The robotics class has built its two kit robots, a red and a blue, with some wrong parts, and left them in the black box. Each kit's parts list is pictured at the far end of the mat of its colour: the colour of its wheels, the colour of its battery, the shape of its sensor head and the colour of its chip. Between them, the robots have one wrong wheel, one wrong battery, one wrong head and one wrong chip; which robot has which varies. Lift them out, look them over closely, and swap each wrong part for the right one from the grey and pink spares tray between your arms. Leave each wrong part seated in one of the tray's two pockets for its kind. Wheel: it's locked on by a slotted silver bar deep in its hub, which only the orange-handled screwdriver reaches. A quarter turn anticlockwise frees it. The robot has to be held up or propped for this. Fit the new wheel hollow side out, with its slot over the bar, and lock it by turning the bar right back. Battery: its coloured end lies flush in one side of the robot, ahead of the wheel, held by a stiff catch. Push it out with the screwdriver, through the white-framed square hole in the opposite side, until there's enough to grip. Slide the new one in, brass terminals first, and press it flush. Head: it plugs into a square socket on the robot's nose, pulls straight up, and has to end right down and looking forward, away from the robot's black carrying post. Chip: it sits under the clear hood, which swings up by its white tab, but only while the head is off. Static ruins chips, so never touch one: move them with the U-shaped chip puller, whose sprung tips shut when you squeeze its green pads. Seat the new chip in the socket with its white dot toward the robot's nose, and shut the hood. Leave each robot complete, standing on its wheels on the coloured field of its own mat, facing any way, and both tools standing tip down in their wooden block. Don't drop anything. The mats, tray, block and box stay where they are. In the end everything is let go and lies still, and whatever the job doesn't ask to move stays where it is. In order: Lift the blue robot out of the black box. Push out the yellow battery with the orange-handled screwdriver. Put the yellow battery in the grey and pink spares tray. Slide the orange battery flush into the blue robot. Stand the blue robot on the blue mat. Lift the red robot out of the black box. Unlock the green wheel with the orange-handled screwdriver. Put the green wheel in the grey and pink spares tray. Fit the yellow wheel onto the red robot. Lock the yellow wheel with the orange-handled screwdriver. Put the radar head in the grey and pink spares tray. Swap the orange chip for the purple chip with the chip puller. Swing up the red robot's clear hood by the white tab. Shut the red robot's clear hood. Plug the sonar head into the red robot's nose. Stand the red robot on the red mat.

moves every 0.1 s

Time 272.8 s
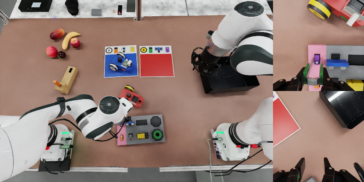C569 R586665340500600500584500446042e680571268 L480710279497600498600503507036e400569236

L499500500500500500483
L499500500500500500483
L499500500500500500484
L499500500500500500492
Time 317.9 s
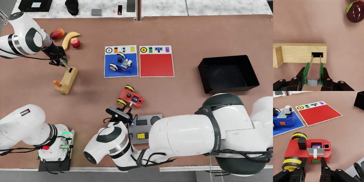C569 R493706301537562570589498455030e573605259 L384702375509600496525501597036e383564281

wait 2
R502504504500500501500 L500505500
R504508509500500502500 L499510500
R508513515 L499512501
R511515519 L500513503
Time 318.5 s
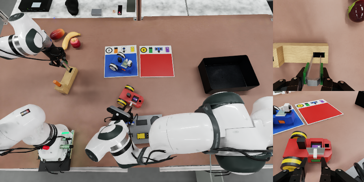C569 R493708302536563569589498455030e573605259 L384703374509600496525502597036e383564281

R510512518 L500513505
R508509516502501502500 L500514506
R504503511503501502500 L501515507
R501500507503500503500 L501516507
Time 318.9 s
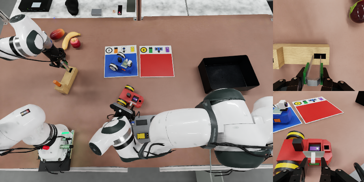C569 R496713306537564567589496455030e573604262 L383705373508600496525502597036e383564281

R499498504504500503500 L502514507
R499497504504500502500 L502512507
R499497504504500502500 L502510508
R499497504504500502500 L501509508
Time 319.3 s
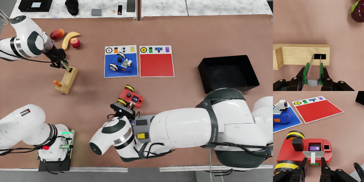C569 R496713306537564567589497454030e573604262 L383706373508600496525502597036e382564283

R499497504504500502500 L501508508
R499497503503499501500 L501508507
R499498502 L501506505
L501503504
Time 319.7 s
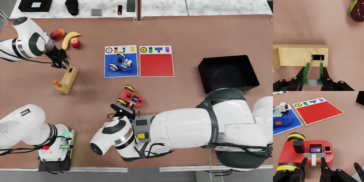C569 R496712307536563569589499454030e573604262 L384708374509600496525501597036e380565285

L499500503
L498497503
L498497501
L498497500
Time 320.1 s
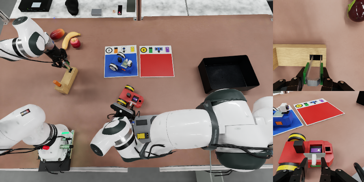C569 R496712307536563569589500455030e573604261 L384708375509600497525501597036e379565286

L498498498
L499499497
L499499497
L499499497
L499499497
L499499498
L499498499
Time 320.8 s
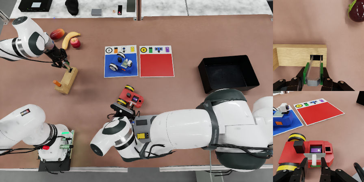C569 R496712307535563569589500455030e573604261 L384708375509599496525501597036e379565286

L499498499
L499498499
R500500500500500500470 L500506499
R500500500500500500470 L500514499
R500500500500500500471 L501519499
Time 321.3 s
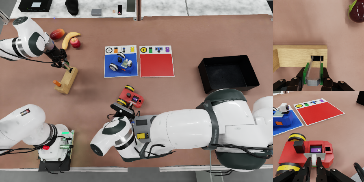C569 R496712307535563569589500455012e573604261 L383709375508600496526502597036e379565286

R500500500500500500486 L503524499
R500500500500500500492 L504524501
R500500500500500500492 L505523502
R500500500500500500492 L505518502
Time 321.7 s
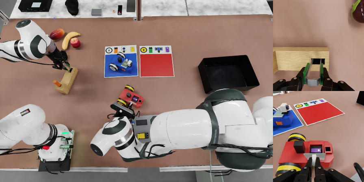C569 R496712307535563569589500455009e573604261 L383712374507600496526502597036e377566288

L505514502
R501498501494500503492 L505510502501499498521
R502495502489500505492 L505508502501499499521
R503493505482500509492 L505507502501499499520
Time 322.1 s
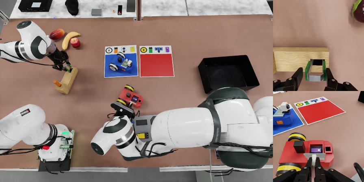C569 R496712308533566567589501455009e575601263 L383714374508600496526502597054e376567290

R505492506476501511492 L505508502501499499507
R506492508473501512492 L505507502
R507492509472500512492 L504506501
R508493509472499512492 L503504500
